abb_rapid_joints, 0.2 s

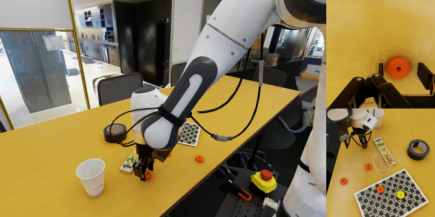R joints 2 11 14 -141 -6 152 6, 457 147 20, -2 1 -100, -26 96 1, 55. Camera 106 463 527, 60 -68 -43, -74 -67 2
MoveAbsJ [2.3,11.3,14.4,-140.7,-5.7,151.8,5.9], vmax, fine, tool0;
g_MoveTo 55.5;

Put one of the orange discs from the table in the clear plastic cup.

MoveAbsJ [3.3,12.1,13.4,-140.9,-8.4,153.3,8.3], vmax, fine, tool0;
g_MoveTo 55.8;
